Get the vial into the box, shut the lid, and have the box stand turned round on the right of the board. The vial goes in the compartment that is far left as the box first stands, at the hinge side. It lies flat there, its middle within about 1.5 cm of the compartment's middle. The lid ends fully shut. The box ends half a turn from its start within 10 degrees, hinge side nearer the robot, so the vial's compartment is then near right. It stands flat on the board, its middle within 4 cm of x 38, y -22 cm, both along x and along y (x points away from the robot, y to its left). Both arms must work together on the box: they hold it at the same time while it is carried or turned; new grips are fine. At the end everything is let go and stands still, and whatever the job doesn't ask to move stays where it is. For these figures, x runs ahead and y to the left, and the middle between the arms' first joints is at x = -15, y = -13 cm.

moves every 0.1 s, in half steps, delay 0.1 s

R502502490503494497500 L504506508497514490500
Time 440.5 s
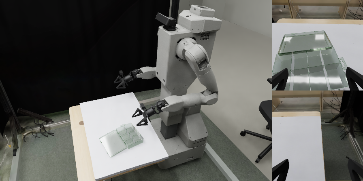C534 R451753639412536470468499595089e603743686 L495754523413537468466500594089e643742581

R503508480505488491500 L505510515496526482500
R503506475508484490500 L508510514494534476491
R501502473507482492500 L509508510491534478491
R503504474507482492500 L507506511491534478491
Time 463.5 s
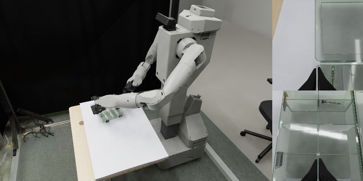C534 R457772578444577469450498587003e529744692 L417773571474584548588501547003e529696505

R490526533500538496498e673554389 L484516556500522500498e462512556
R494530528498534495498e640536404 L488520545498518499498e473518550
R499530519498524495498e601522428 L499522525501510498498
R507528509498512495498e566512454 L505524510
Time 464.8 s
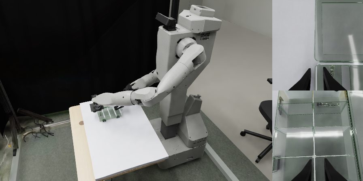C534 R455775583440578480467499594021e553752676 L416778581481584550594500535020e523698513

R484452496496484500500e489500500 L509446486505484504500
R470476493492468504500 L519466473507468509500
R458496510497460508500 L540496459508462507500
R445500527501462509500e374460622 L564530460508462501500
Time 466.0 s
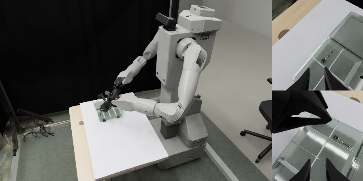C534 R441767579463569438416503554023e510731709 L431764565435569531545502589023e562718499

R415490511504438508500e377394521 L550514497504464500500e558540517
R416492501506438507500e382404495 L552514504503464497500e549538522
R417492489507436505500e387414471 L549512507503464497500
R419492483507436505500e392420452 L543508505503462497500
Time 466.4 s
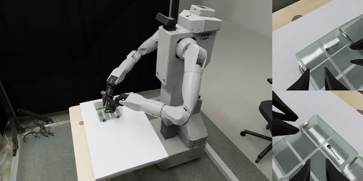C534 R433768579479569431404500529023e495719711 L438764561429569512518502598023e572727504

R418492480509436503500e396426436 L546512515504464495500
R418492479509438503500e404432424 L544512520503468497500e531542548
R435488480508452503500e425448432 L531512520503480497500e519524530
R444488477508456503500e438456432 L521508512503482499500
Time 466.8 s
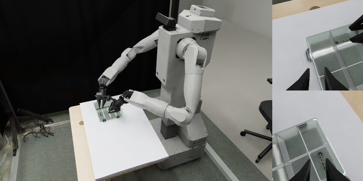C534 R424769576500572430400500500023e484711703 L446766563429571496495501600023e579734512

R453488478505466504500e451466437 L518504504502478501500
R463488478502478505500 L515500506502478501500
R485494482499484502500 L518508515503486497500
R498510489503484499500 L513516516503486497500e517532557
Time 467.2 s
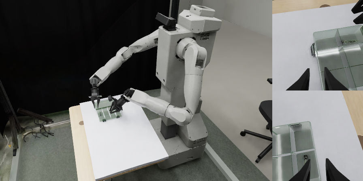C534 R417767573512573433402498480023e476705694 L448766561431570485481502598023e581739519

R499516491503482499500 L507514511503484499500e518538568
R497516490504482501500 L506520513503482499500
R494508487501482503500 L509528522503484497500
R496500488500486500500 L510524519503488497500e528540608
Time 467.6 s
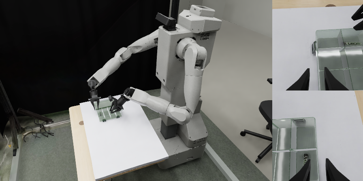C534 R418771573520575437405499468023e474704689 L448766561432569477469501595023e584745531

R498500493500494500500 L509518521503494497500e518522566
R500500496 L506512517
L504508506
hold
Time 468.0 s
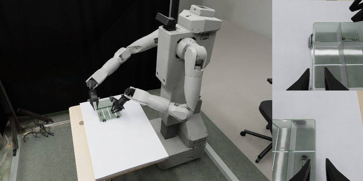C534 R417771572522575437406499466023e473704686 L449769564433571477467500594023e587749541

hold
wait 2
R508510496 L504512495501500496500
R512520496501500503500 L508520490502500494500
R512520496 L507520488502500494500e511508523
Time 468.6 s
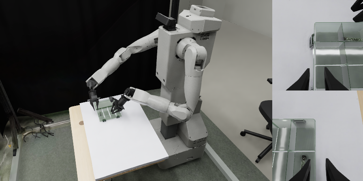C534 R417772572521575438406498466023e473704686 L449770563434572477467500594023e587749542

R511520498 L503518492e510508531
R508516496 L505522504501498496500
R501514496 L505524521504502495500
R501516498 L502518511
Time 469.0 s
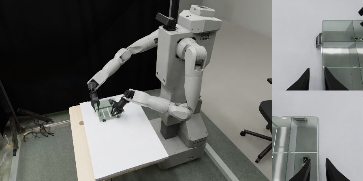C534 R419775571521575438406498465023e474705686 L450773561436573476466501594023e588750545

R502514501 L500512504e507506528
R503514499 L500510504e507508532
R501512498 L504514508
R501506498502498501477 L503512514503502499477
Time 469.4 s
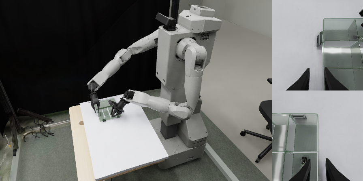C534 R418778571521575438406498466023e474706685 L449775560436573476466501594023e588750548

R503504499502498501477 L504508508503502499477
R503500499500500500490 L503504503501500498490
L503504503
L502504505
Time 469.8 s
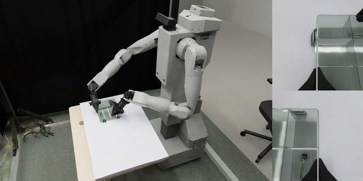C534 R419778571521576439406498465003e474706684 L449775561436574477466500594002e589750548

L502504505
L503502503
hold
L503504503
L501502503
hold
R499490504500504500498 L499492502500504500498
R500480506500508500498 L499482504500508500498
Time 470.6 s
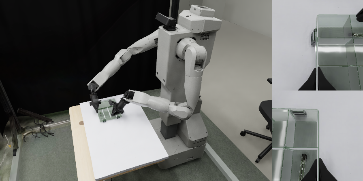C534 R419778572521576439406498465003e475706686 L450776561437574477466501594003e589750548

R501478520500516500498 L492478505502516501498
R499476527498524499498 L485476505501524503498e492490459
R498482535496530499498 L481482506499532502498
R500486540496534500498 L480488508499534502498
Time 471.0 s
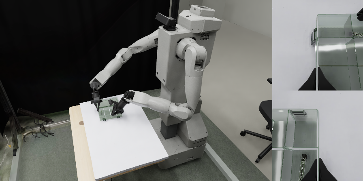C534 R420777577512577437402499479003e478707695 L449774562435575487480500598003e588748541

R505492544497536501498 L480492508499538502498
R506496547498536499498 L480492508499538502498e466452385
R507496545498536499498 L478492507499536502498e457444384
R508494543498536499498 L476492506499538502498
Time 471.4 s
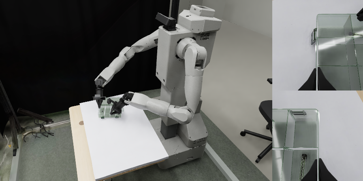C534 R422777587496577437400499505003e484710707 L446775565434575503505500600003e583742525

R508490541497536501498 L475488504499538502498
R513490541497534501498 L475486506497534503498
R518496543498534499498 L479492511497534501498e447436425
R521500542498534499498e556528538 L479492516499536502498e443432428
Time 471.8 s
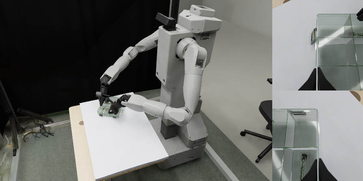C534 R423776594482577439404498527003e492713716 L442773567435574517526500597002e576733511

R520498537498534499498e556530533 L476488513499538502498e441430434
R520494533497536501498 L472484511499542502498e439434446
R522494534497534501498 L472484511499540502498e441440459
R524496534497534501498 L473486516499538502498
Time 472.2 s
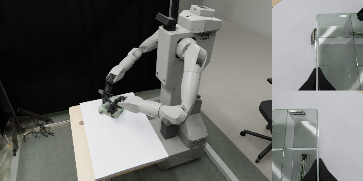C534 R428776603466578447415498552003e504719722 L439774572443574535552500585002e565721501

R524496532496534500498 L477488517497536501498
R527498531497534501498e546516521 L478490520497536503498
R528498529497534501498e541514517 L478490524499536502498
R526494529497534501498 L478488526499536502498
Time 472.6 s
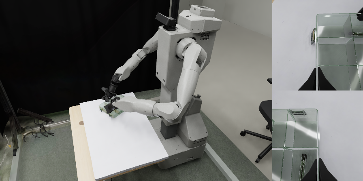C534 R434777609454578457430499571003e515724725 L437774577455575548572499569002e555714498

R521496525497532503498 L476490525499532504498
R520504522497532503498 L480498525499532504498
R519510513497524501498e526514499 L483502517499524504498
R517516511498518499498e517508500 L489510513499520502498
